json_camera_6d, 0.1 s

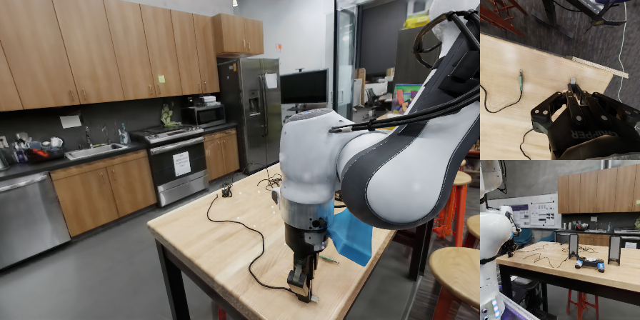R 126 255 451, 8 95 29, -50 29 -82, 15. Camera 399, -8 -95 -30
{"arm": {"position": [0.126, 0.255, 0.451], "rotation": [0.862, 0.084, -0.500, -0.501, 0.290, -0.816], "gripper": 0.015}}

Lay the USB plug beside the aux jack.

{"arm": {"position": [0.127, 0.242, 0.448], "rotation": [0.859, 0.082, -0.505, -0.505, 0.292, -0.812], "gripper": 0.000}}
